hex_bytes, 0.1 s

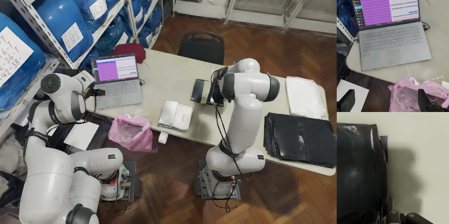R 437 1144 735, 1 100 -1, 98 -1 -22, 9. L -396 777 508, -2 88 47, 100 2 0, 89. Camera 1160, 0 89 46, 100 0 0

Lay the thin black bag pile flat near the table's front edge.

7768B97C37FD804829FFA800800800800800800000
